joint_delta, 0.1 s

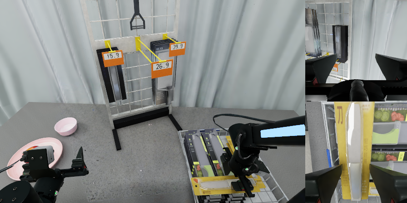R joints -9 90 38 -38 0 81, 212 -287 126, -1 0 -100, 100 -1 -1, 51. L joints 1 5 0 0 1 -3, 248 254 299, 99 -1 -10, 0 100 -6, 86. Camera -57 3 709, 80 -4 -60, -6 -100 -1

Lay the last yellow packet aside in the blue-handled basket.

R499515489525500499501
